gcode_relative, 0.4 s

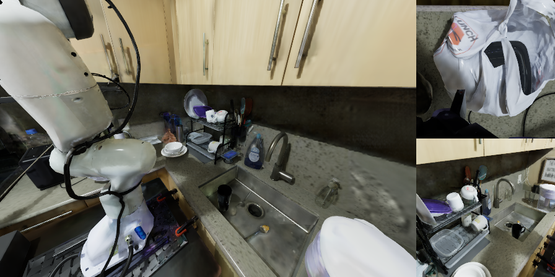R 472 19 297, 0 0 -100, 7 100 0, 83. Camera -402 -12 579, 66 -62 -41, -68 -74 2

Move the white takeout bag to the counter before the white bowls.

G91 G1 X28.5 Y-5.3 Z-42.3 A0.0 B-0.2 C-3.1 S82.6
